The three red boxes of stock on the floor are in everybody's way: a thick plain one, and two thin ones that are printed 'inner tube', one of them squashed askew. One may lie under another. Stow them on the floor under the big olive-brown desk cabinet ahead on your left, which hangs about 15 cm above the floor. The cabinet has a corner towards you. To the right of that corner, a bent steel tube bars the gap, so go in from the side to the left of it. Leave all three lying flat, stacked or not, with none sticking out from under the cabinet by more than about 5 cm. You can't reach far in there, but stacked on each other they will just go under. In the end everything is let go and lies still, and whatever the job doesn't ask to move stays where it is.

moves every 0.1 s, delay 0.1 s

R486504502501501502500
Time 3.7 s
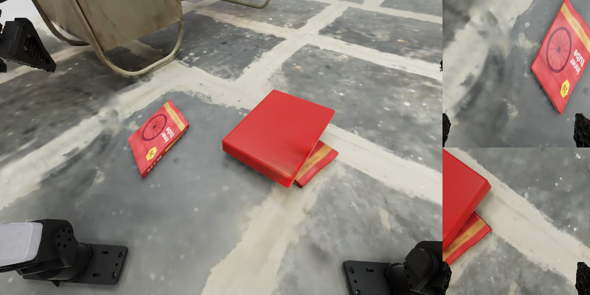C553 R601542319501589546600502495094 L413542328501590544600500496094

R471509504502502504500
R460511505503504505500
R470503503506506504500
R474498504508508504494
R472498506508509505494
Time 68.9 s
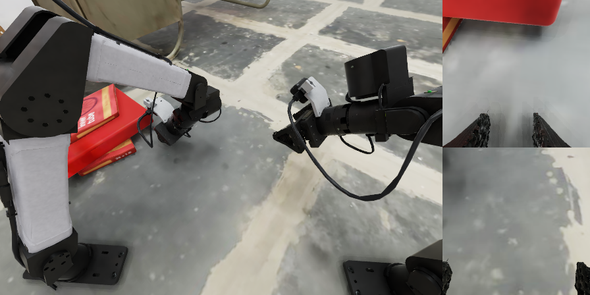C553 R539586329445567550569502572093 L450612343439575524549512586035

L498494494512494494500
L504492501512495493500
L504491506512496493500
L504492508511496493500
L501492508511496493500
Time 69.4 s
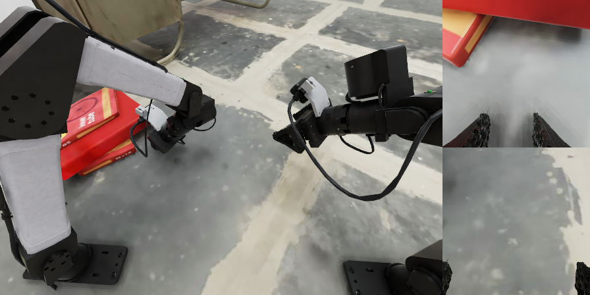C553 R539586329445567550569502572093 L447613338437574523545511589035

L501492508511497493500
L500492508511497493500
L500491509510496493500
L501492510510496493500
L504491511510497493500
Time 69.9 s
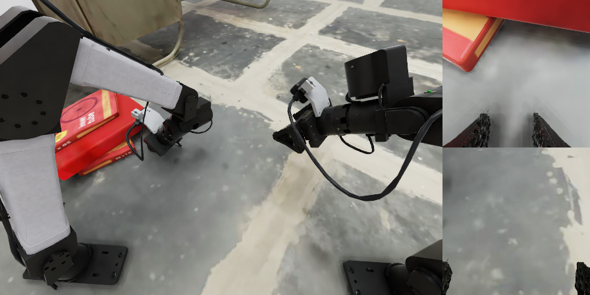C553 R539586329445567550569502572093 L444614337436574523543510590035

L506491510510498493500
L507491510509498493500
L507491510509498493500
L507491510509498493500
L507491509509498494500
L507491509509498494500
L507491510509498493500
L507491510509498493500
L507491509509498494500
L507491509509498494500
L507491509509499494500
L507491509508499494500
L507491509508499494500
L508491509508499493500
L508491509508499493500
L508491509508499493500
L508491509508499493500
L508491509508499493500
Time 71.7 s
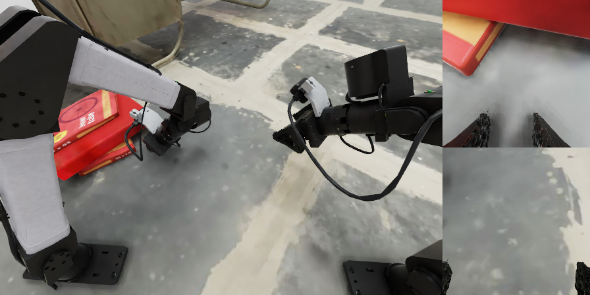C553 R539586329445567550569502572093 L444614338437574524543508590035

L507492508507499494500
L505496505505499496500
L502501502502499498500
L501502500
L501502500
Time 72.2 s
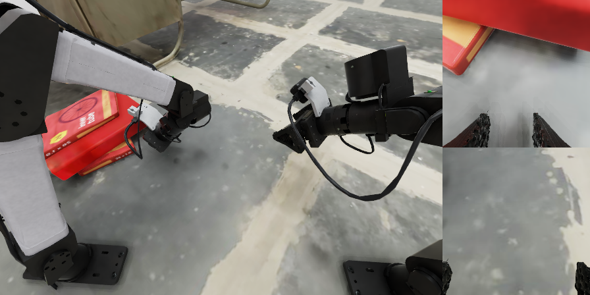C553 R539586329445567550569502573093 L445611340440575528543501590035

hold
hold
L501502500
hold
hold
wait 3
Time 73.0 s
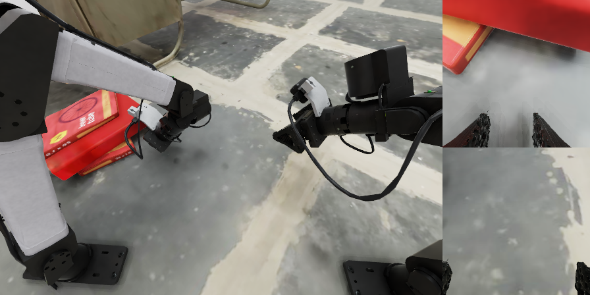C553 R539586329445567550569502573093 L445611340440575528542500591035

L493502491500501501507
L486502483500502501507
L480501477501503502512
L481496480503504501508
L482495485504505501510
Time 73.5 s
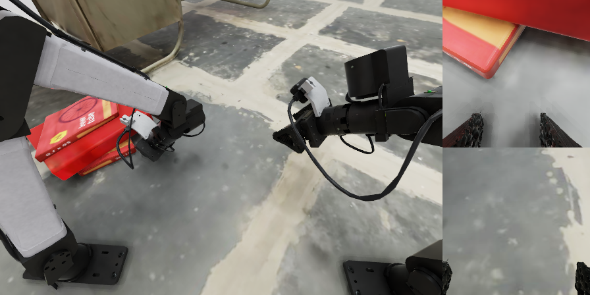C553 R539586329445567550569502573093 L439613332439575527542502591048

L481496488503506502506
L483497498503505502500
L485497507502505502500
L487496514502504502500
L487496514502504502500
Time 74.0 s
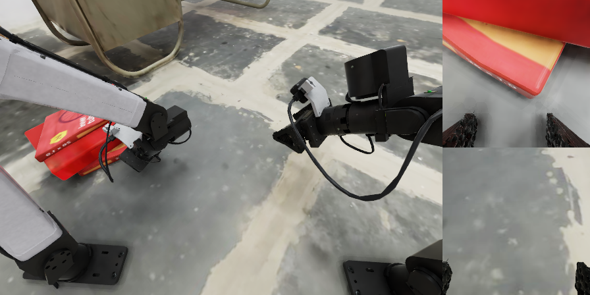C553 R539586329445567550569502573093 L432614328440575529544500590054

L488495513502504503494
L489495511501504503494
L490495511501504503494
L489495510502504503500
L487494510502505504500
